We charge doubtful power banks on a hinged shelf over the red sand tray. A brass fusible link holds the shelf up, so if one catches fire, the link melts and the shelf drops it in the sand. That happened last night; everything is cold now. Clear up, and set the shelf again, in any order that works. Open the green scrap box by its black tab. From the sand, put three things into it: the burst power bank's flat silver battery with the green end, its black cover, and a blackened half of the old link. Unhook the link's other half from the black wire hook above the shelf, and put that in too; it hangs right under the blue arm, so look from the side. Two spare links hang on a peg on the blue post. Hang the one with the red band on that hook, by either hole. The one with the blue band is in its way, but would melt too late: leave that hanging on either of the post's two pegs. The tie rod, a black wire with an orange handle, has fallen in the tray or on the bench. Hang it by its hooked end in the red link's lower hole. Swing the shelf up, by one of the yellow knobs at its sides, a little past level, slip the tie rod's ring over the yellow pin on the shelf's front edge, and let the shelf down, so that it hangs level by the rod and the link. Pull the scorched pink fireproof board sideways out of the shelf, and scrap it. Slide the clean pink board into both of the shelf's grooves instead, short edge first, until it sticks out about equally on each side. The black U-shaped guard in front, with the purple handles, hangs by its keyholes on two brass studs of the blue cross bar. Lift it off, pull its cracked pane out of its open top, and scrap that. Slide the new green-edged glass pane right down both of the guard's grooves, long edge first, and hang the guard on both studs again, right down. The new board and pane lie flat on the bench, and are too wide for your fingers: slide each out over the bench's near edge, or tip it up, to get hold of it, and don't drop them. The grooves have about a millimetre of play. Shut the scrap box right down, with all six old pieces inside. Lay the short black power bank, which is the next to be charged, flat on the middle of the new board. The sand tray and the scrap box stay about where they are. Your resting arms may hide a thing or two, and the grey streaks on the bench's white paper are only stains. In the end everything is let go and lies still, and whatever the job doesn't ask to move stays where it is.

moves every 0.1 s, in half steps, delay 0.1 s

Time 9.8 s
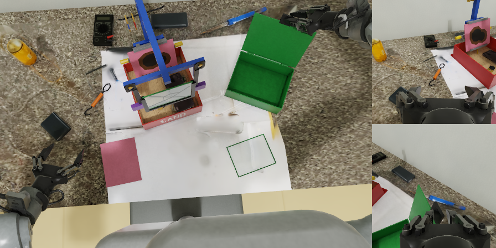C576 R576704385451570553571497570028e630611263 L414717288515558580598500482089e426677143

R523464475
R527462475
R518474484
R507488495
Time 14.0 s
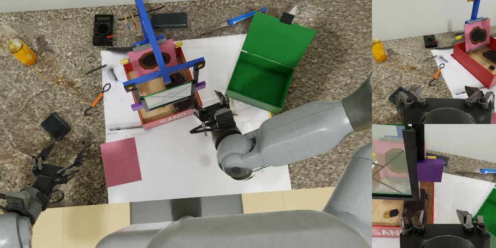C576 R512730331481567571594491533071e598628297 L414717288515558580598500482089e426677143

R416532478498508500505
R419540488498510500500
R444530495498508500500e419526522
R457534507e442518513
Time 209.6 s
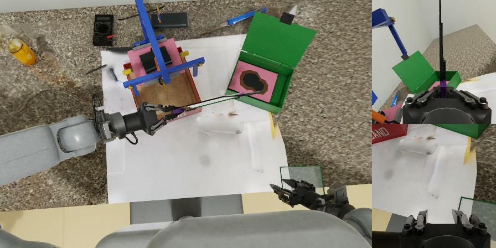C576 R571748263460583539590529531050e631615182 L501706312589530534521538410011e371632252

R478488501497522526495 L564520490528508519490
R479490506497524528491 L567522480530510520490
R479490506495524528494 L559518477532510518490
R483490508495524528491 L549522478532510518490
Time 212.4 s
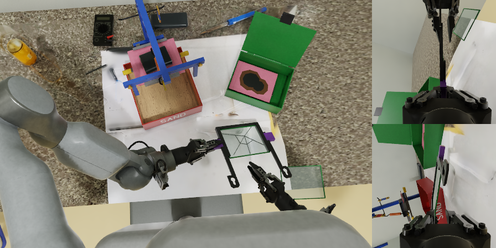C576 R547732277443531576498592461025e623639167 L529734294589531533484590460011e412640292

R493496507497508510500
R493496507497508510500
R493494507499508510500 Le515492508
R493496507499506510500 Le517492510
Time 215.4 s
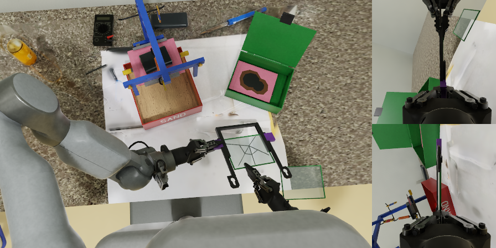C576 R544729276445527579485590459003e620641163 L529734293589531533484590459011e414639293

R520476434
R513486457
R513488463
R513484461
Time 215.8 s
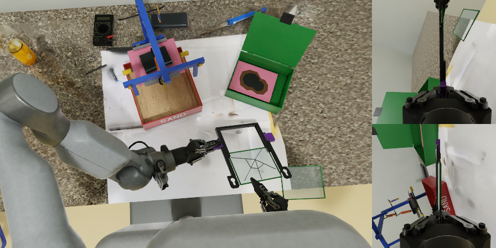C576 R547725266445527579485590459003e618629161 L529734293589531533484590459011e414639293

R513486461
R510490471
R509492477
R507486489
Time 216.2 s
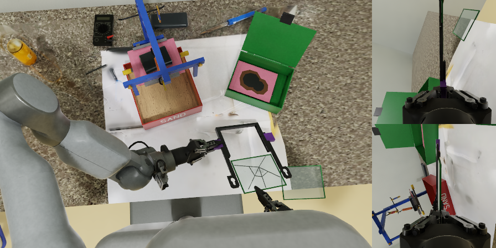C576 R549722260445527579485590459003e617622160 L529734293589531533484590459011e414639293

R506480499
R505474505
R505474507
R503484504
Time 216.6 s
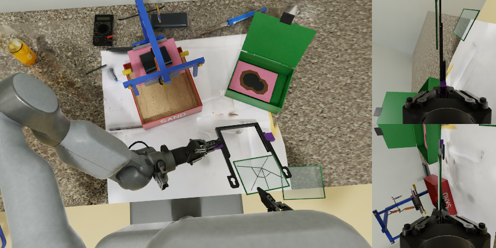C576 R550719260445528579485590458003e616618160 L529734293589531533484590459011e414639293

R500492500
hold
hold
hold
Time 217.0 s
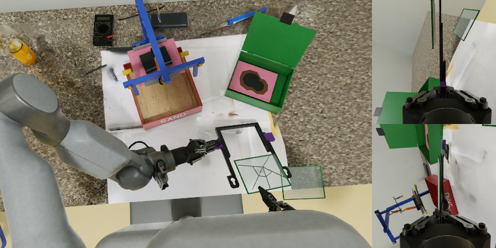C576 R550717260445528579485590458003e616617160 L529734293589531533484590459011e414639293

hold
R496500530505506493498
R491502559510510485498
R484498579514512484498
R488494551511508491498
R488494551511508491498
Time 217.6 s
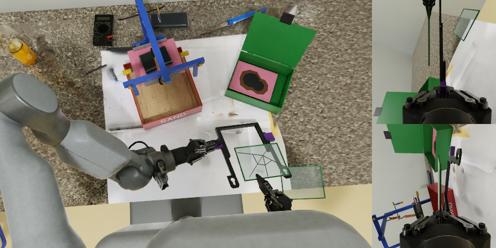C576 R548718271453528584492593465003e614626157 L529734293589531533484590459011e414639293

R488502563512512485498
R482496578514512486498
R488494551509508493498
R492496551507508493498
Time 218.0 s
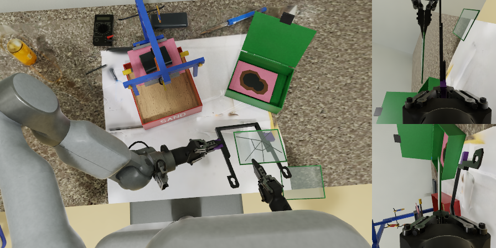C576 R547719281462527588499596471003e611637155 L529734293589531533484590459011e414639293

R495508562505510489498
R491502577510512487498
R492504580505512491498
R496506580501512494498
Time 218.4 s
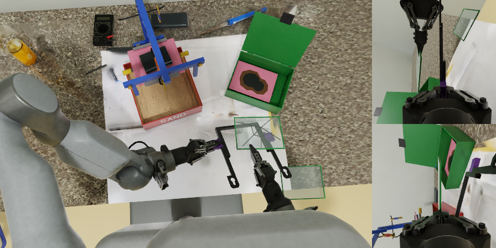C576 R546722294472528592505596473003e607653156 L529734293589531533484590459011e414639293

R500506581499512494498e466598518
R502506581497510496498e461596521
R508506582496512500498
R510506582496512500498
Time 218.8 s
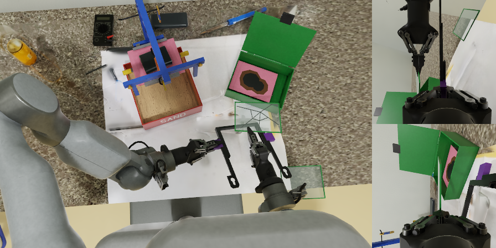C576 R547725309480533592507594468003e602670160 L529734293589531533484590459011e414639293

R504504553496508500498
R504500553498506504498e469560526
R508508563493508505498e459572535
R516506581493512505498
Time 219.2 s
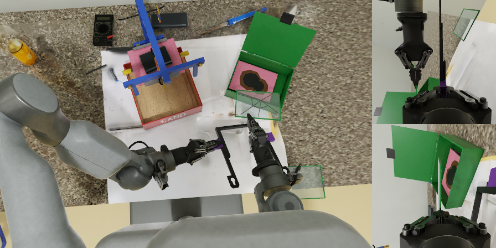C576 R548729319484538591504592462003e598683167 L529734293589531533484590459011e414639293

R509496556500508504498
R507496555499508506498
R508508563493510507498e460562552
R510504580495510509498e454570567
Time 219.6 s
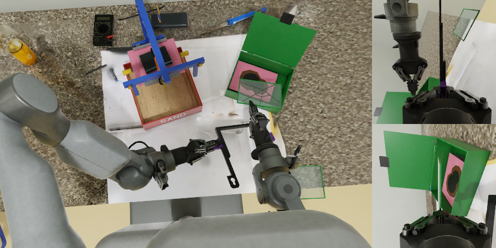C576 R550730329488541591499591459003e593693174 L529734293589531533484590459011e414639293

R507494555499506508498
R510502554497506506498
R510514564493508507498
R510508564495508507498
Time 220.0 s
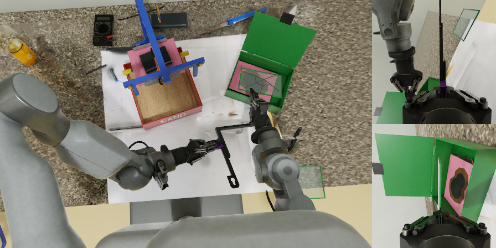C576 R553732342491545589491589455003e587703185 L529734293589531533484590459011e414639293

R505516543499506506498
R503536525e478516515
R499550510
R500546504
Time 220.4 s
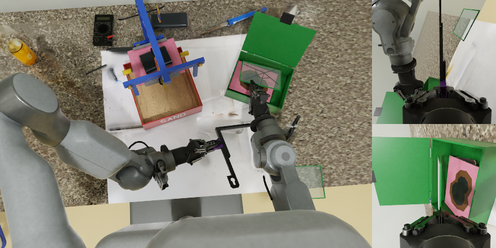C576 R553737347492545589488588455003e584707191 L529734293589531533484590459011e414639293

R498530502
R498518500
R498506502
hold
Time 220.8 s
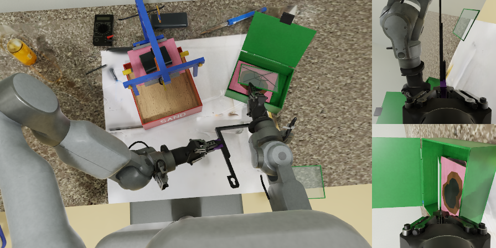C576 R553742347492545589488588455003e583707191 L529734293589531533484590459011e414639293

R498500502500500500514
R498500502500500500512
R498500502500500500509
hold
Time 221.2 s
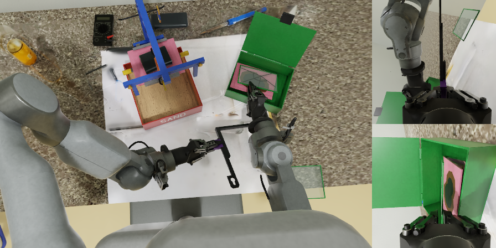C576 R553742347492545589488588454013e583707191 L529734293589531533484590459011e414639293

hold
hold
hold
R499498494488500503500
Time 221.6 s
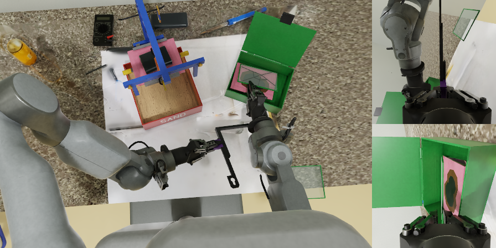C576 R553742348492545589488588455014e583708192 L529734293589531533484590459011e414639293

R497494488475500507500
R497480490473498509507
R501478494475500507507
R503468492481500504507
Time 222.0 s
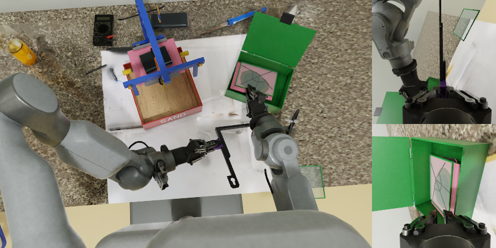C576 R552743344489562578483576437019e585709197 L529734293589531533484590459011e414639293

R501458490485500504500
R504442484494500501500
R506430483
R506456487e500498498
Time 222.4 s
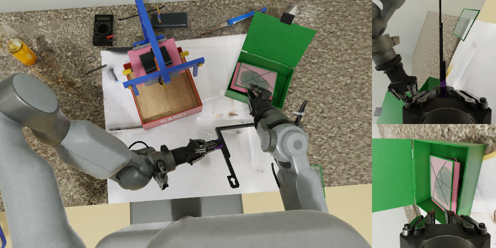C576 R552733341488566574482572433022e587709202 L529734293589531533484590459011e414639293

R505486495e494502497
R500502496
R500502496
hold
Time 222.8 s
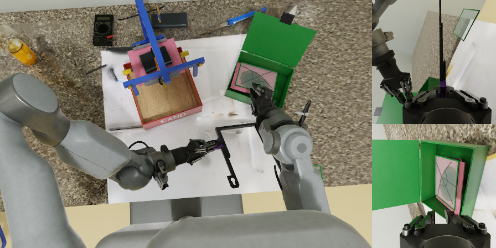C576 R553731340488566574482572433022e588708199 L529734293589531533484590459011e414639293

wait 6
R522492483509498493500
R543484463518498486500
R550490450516500484500
R551494446516500484500
R555488448518498482500
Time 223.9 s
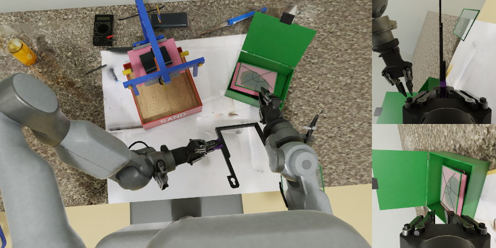C576 R561726334493556583491582444022e590701184 L529734293589531533484590459011e414639293

R553494448514500484500
R553494448516500484500
R555490446518500484500
R555496446514500484500
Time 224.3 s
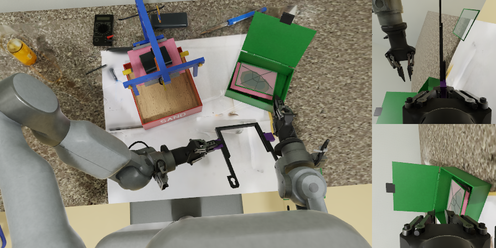C576 R571722325498544590501590456022e591688167 L529734293589531533484590459011e414639293

R553494446514500484500e506418432
R555492444518500484500e505414438
R551500446514498484500
R547508441512498485500
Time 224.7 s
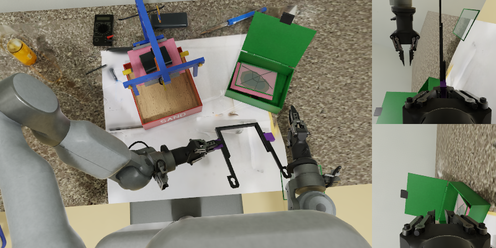C576 R580719317501532595510594468022e590675155 L529734293589531533484590459011e414639293

R546506437512498487500
R541512443507500489500e506436470
R535518440507500491500e513438477
R526522435507496493500
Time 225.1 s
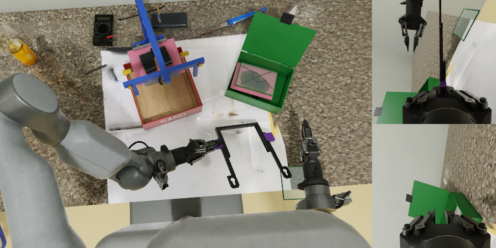C576 R588718305502521598520596478022e589662147 L529734293589531533484590459011e414639293

R522528436502496496500
R520532438500496498500
R516534433e511456491
R514538431500498498500e517456496
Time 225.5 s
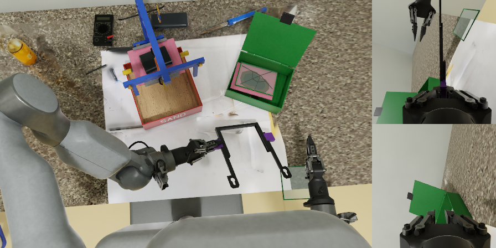C576 R591722294500519598522596482022e590654145 L529734293589531533484590459011e414639293

R506540430498494500500
R504542430498494502500
R504544430498494502500
R504530454e512482501
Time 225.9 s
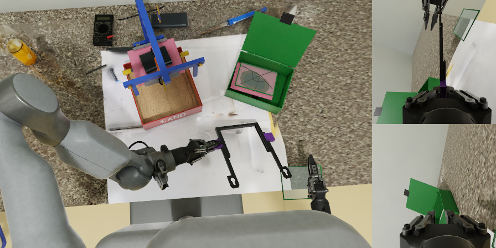C576 R593728281496518598522596483022e591647144 L529734293589531533484590459011e414639293

R506530454498498500505e516482504
R501530446498494502505
R504542430496494502500
R504528454
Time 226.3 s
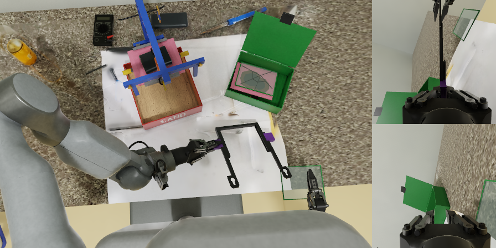C576 R594734271493519598522596483026e593644144 L529734293589531533484590459011e414639293

R504530454498496502500
R501530444
R504540432498494502500
R503526456e511502505
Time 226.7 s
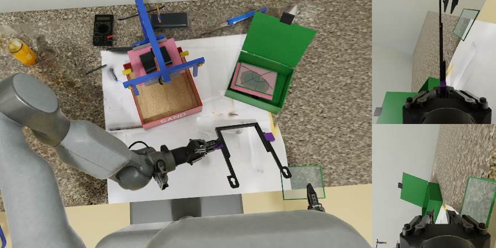C576 R594740260490520598521596483026e593644144 L529734293589531533484590459011e414639293

R505526458
R502530448502496500500
R504542432500494502500
R503528458
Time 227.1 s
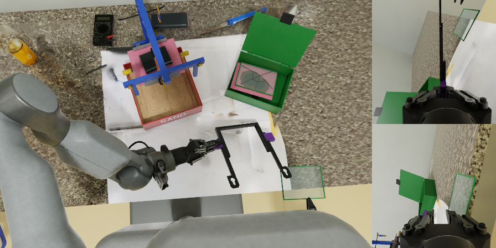C576 R595745250487519597521596484026e594645145 L529734293589531533484590459011e414639293

R504530466502498504500
R502530466505500507500
R504534468503500504500
R505530491509506511500
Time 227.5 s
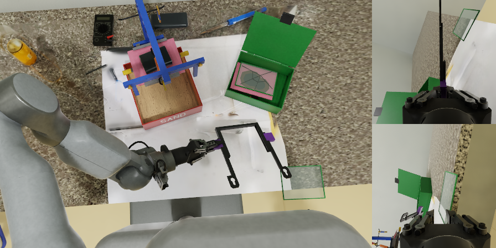C576 R596751242486518597518597485026e593650146 L529734293589531533484590459011e414639293

R505530507514508516500
R503526512513508512500
R504518517509508509500
R502512516509508509500
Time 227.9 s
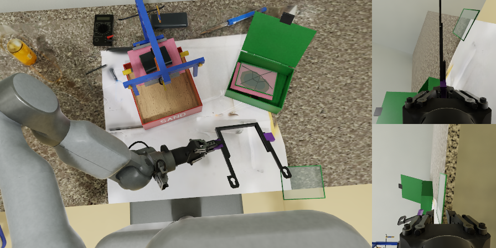C576 R597755242489510599510599491026e591660148 L529734293589531533484590459011e414639293

R500510516509506507500
R500510514507504507500
R503506512505504507500
R501506510505504505500
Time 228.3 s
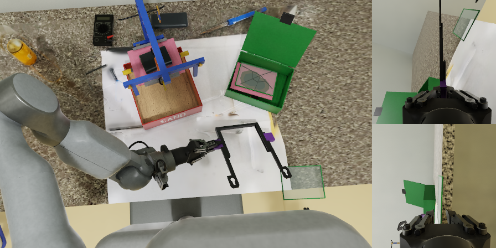C576 R598757245492505600504600496026e589666149 L529734293589531533484590459011e414639293

R499506510505504505500
R501508510505504505500
R501504508503504504500
R499502506
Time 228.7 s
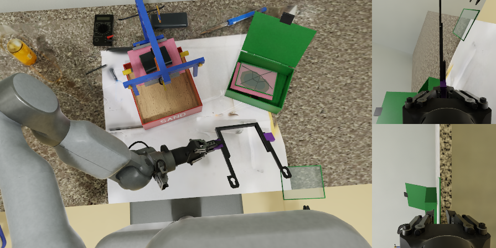C576 R598758246495501600501600499026e588669151 L529734293589531533484590459011e414639293

hold
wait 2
R497500522502500500496
R497500540502500500495
R496498548502500500490
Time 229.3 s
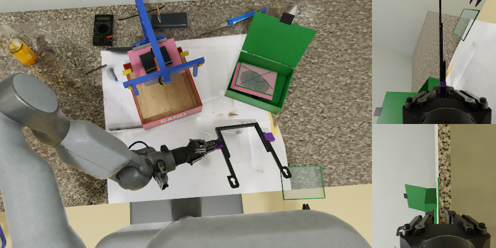C576 R598759248495501600500600499024e588670151 L529734293589531533484590459011e414639293

R499496544502500498493
R500496530
R502496518
R503498508
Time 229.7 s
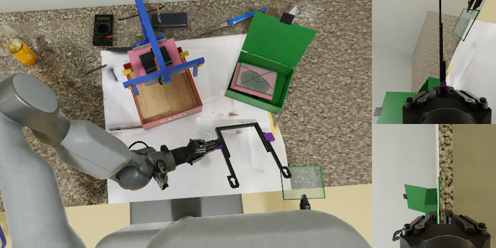C576 R597759255496500600500600500017e588672152 L529734293589531533484590459011e414639293

R503498506
R503498504500500500483
R504498502500500500483
R502498502500500500491
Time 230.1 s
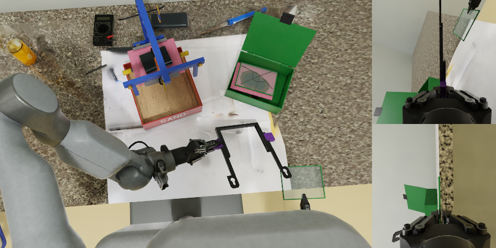C576 R597758256496500600500600500003e588672152 L529734293589531533484590459011e414639293

hold
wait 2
R502486498
R502470498
R502458498
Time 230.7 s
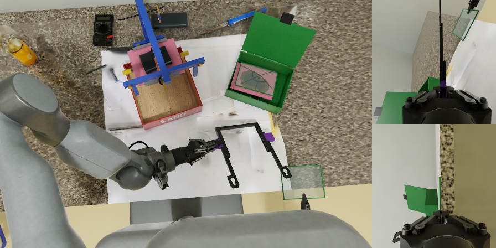C576 R597757256496501600500600499003e588671152 L529734293589531533484590459011e414639293

R502458498
R502474498
R502488500
R502496500
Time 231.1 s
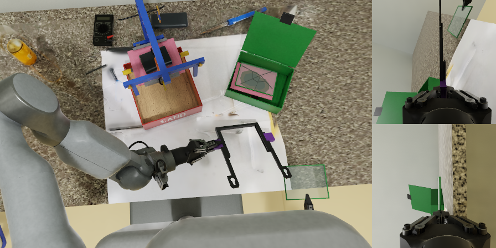C576 R597751256496501600500600499003e589665149 L529734293589531533484590459011e414639293

R502496500
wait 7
R473486505494496503498
R447472508485492506498
R441466505485492508498
